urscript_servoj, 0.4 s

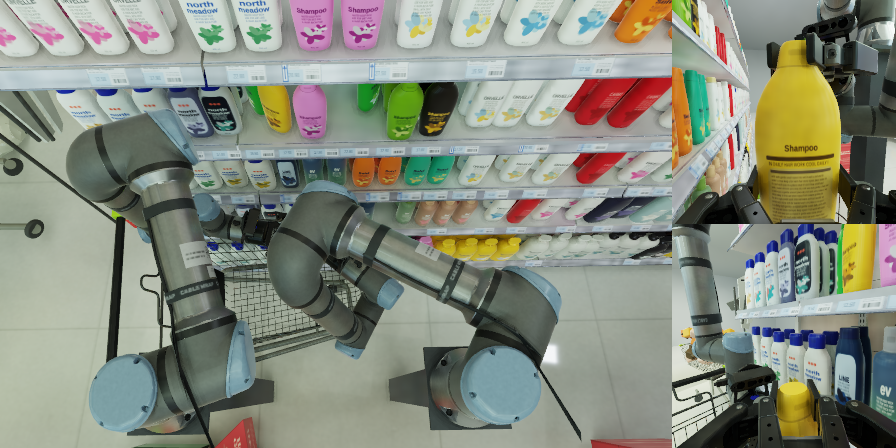R joints -30 -184 -111 115 80 1, 414 56 -116, 64 77 0, 77 -64 -3, 33. L joints -72 -168 -98 -95 30 -180, 410 53 -229, -20 -98 0, -98 20 0, 76. Camera -4 -48 948, 37 1 -93, -2 -100 -1
servoj([-0.5217, -3.2142, -1.9384, 2.0155, 1.3978, 0.0211]) # right
rq_move(159) # right
servoj([-1.2586, -2.9244, -1.7075, -1.6548, 0.5167, -3.1434]) # left
rq_move(34) # left

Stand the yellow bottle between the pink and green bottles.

servoj([-0.5217, -3.2144, -1.9379, 2.0163, 1.3978, 0.0211]) # right
rq_move(255) # right
servoj([-1.2592, -2.9256, -1.7052, -1.6524, 0.5161, -3.1476]) # left
rq_move(0) # left
